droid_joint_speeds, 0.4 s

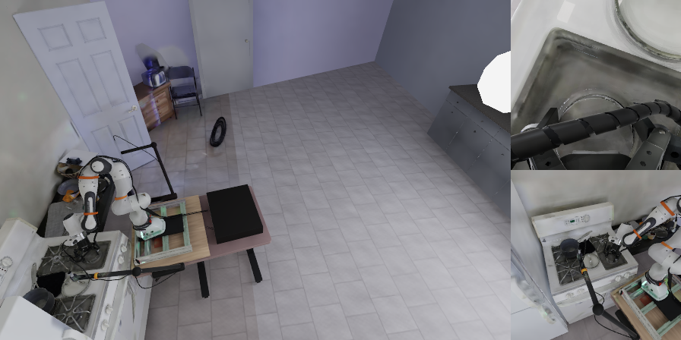R joints -80 34 84 -160 -23 157 -77, 340 184 10, -11 41 -91, 97 24 -1, 89. Camera -526 1364 1767, -19 -69 -70, -96 26 0

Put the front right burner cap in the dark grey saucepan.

[0.00, -0.02, 0.00, -0.01, 0.02, 0.03, -0.01, 0.26]
